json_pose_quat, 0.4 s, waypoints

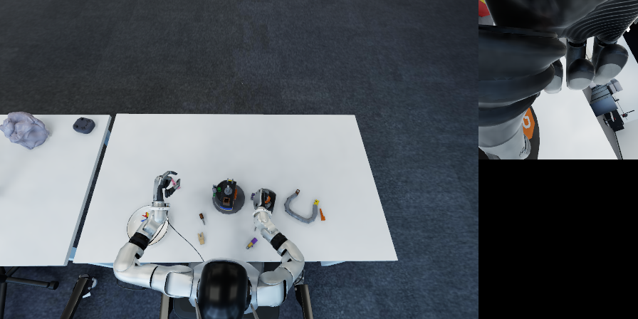R 379 -144 56, 29 -41 -87, 82 57 1, 46, tips -38 66 132, -36 125 131, -32 75 77, -47 78 73, -57 81 60. L 352 222 278, 59 -81 2, 68 51 53, 18, tips 14 81 130, 12 112 129, 14 81 76, 29 84 75, 42 84 66. Camera -6 -28 1121, 48 2 -88, 8 -100 2
{"right": {"position": [0.379, -0.144, 0.056], "rotation": [0.230, 0.449, 0.856, -0.116], "gripper": 0.046, "thumb": [-0.038, 0.066, 0.132], "index": [-0.036, 0.125, 0.131], "middle": [-0.032, 0.075, 0.077], "ring": [-0.047, 0.078, 0.073], "little": [-0.057, 0.081, 0.060]}, "left": {"position": [0.352, 0.222, 0.278], "rotation": [0.702, 0.474, 0.513, -0.136], "gripper": 0.018, "thumb": [0.014, 0.081, 0.130], "index": [0.012, 0.112, 0.129], "middle": [0.014, 0.081, 0.076], "ring": [0.029, 0.084, 0.075], "little": [0.042, 0.084, 0.066]}}

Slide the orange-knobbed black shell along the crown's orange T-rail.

{"right": {"position": [0.379, -0.144, 0.039], "rotation": [0.230, 0.454, 0.853, -0.118], "gripper": 0.036, "index": [-0.037, 0.122, 0.130]}, "left": {"rotation": [0.698, 0.476, 0.516, -0.139], "gripper": 0.022, "index": [0.012, 0.111, 0.129]}}
